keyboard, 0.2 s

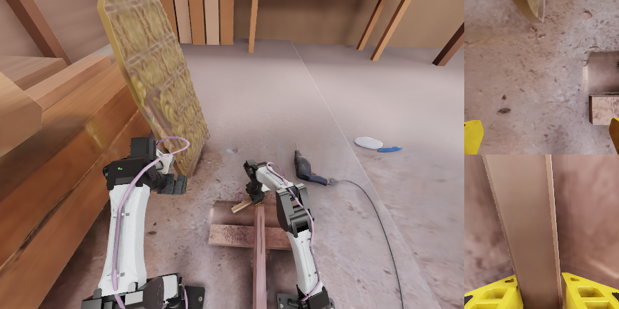R 124 830 474, 1 100 1, 44 0 -90, 26. L -218 525 350, 1 89 46, 100 1 -4, 94. Camera 842, 1 72 69, 100 -1 0

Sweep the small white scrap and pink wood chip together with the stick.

R> a3 w3 e5 x1
